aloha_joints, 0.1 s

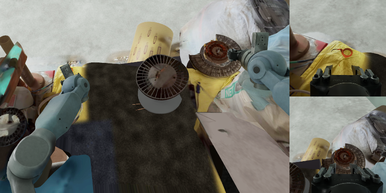R joints -98 -34 66 90 138 -30 34, 672 -421 287, 71 -12 -70, -17 -98 0, 35. L joints 151 74 -90 -40 -142 14 -39, 833 253 10, 64 22 -74, 33 -94 0, 49. Camera 110 14 1106, 46 -8 -88, -16 -99 0
[2.632, 1.294, -1.566, -0.698, -2.483, 0.250, -0.674, 0.47, -1.704, -0.588, 1.156, 1.567, 2.414, -0.519, 0.597, 0.34]

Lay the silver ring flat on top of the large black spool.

[2.599, 1.270, -1.570, -0.751, -2.490, 0.252, -0.704, 0.48, -1.704, -0.588, 1.156, 1.567, 2.414, -0.519, 0.597, 0.35]
